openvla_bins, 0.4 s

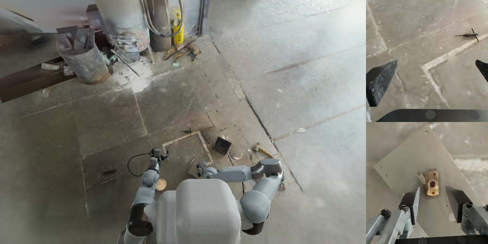R 142 393 1366, -10 20 97, 90 -40 18, 39. L -166 203 1308, 10 -47 88, 99 12 -5, 101. Camera 1499, 0 -41 -91

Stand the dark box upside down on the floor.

147 93 135 163 143 161 102 128 128 128 128 128 128 255
